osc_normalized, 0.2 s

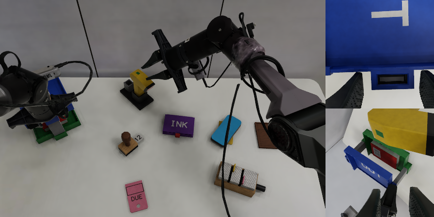R 493 45 184, 14 76 -63, -68 -39 -62, 24. L 403 315 105, 30 17 -94, 50 -87 0, 50. Camera -2 20 688, 59 -1 -80, -2 -100 0

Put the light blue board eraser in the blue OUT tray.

[0.070, -0.105, 0.017, 0.002, -0.010, -0.055, 0.50, 0.015, -0.044, 0.107, 0.003, -0.038, -0.029, 0.00]
